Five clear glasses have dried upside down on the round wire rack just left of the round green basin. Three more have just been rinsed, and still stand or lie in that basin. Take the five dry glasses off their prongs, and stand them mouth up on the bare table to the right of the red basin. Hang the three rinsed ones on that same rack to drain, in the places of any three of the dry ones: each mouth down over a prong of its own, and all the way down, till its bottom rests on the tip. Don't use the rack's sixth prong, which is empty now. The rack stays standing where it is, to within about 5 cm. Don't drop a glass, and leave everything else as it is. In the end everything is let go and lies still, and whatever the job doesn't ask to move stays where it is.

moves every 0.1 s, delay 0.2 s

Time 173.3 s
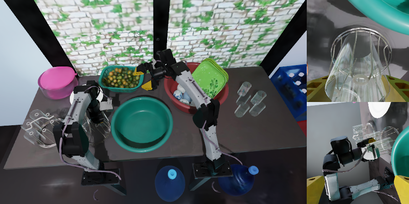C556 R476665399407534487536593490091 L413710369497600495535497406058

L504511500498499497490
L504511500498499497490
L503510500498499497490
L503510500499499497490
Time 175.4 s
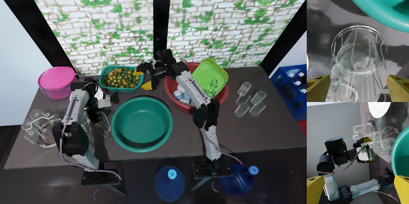C556 R476665399407534487536593490091 L412702369499600495540496408073

L498461499511477494500
L500468499509481495500
L501474499508485496500
L504481499507491497500
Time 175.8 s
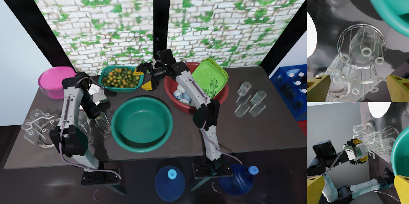C556 R476665399407534487536593490091 L410693369501600502558501419073

L504485498506494497500
L504487498505496497500
L504487498505498497500
L504487498505498498500
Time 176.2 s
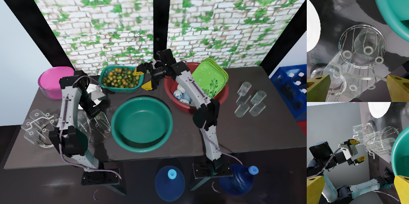C556 R476665399407534487536593490091 L410690369502600505565502424073

L504487498505498498500
L504488498504499498500
L503492499503500499500
L502497500
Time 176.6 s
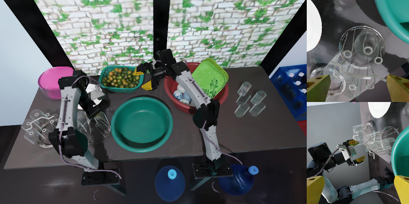C556 R476665399407534487536593490091 L410688369503600507566503425073

hold
hold
hold
hold
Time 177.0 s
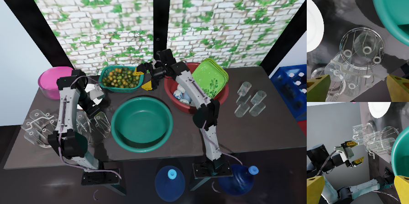C556 R476665399407534487536593490091 L411687369504599509567504425073

hold
hold
hold
hold
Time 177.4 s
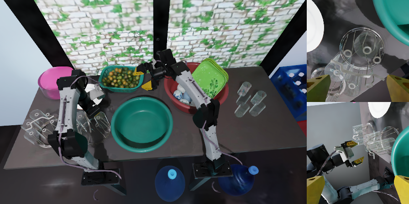C556 R476665399407534487536593490091 L411687369504599509567504425073

hold
hold
hold
hold
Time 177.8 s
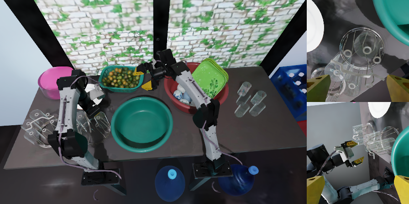C556 R476665399407534487536593490091 L411687369504599509567504425073

hold
hold
hold
hold
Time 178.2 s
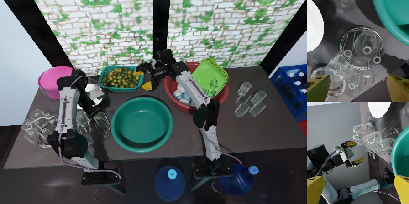C556 R476665399407534487536593490091 L411687369504599509567504425073

done
